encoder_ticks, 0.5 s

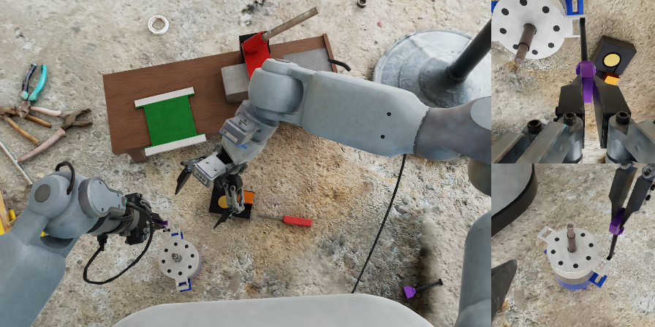R joints 1 66 -67 77 30 9 -66, 298 95 268, -54 54 -64, 71 71 0, 101. L joints 70 -45 -13 -121 -148 -39 -79, 284 167 232, 5 -31 -95, 99 11 2, 8. Camera 104 7 1197, 29 -2 -96, -5 -100 0
2064,2804,1290,2919,2385,2145,1292,101,2843,1538,1905,671,359,1608,1152,8

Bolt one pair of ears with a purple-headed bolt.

2076,2806,1273,2920,2398,2149,1301,101,2856,1525,1893,671,345,1598,1156,0
